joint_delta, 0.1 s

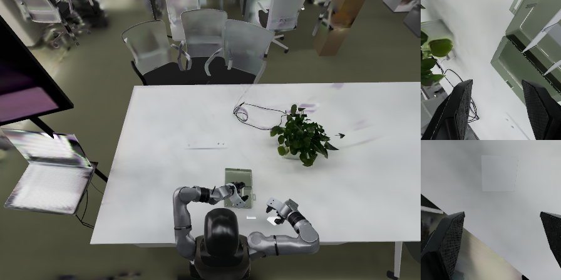R joints -85 -109 98 -24 47 50 43, 161 -306 92, -1 0 -100, 76 -65 -1, 66. L joints -123 30 -107 -15 -28 27 -14, 288 -112 171, 42 -58 -70, -28 65 -71, 44. Camera -89 29 1192, 55 1 -83, 0 -100 -2

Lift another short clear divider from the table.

R500500500500500500500501 L455532440398569471569501
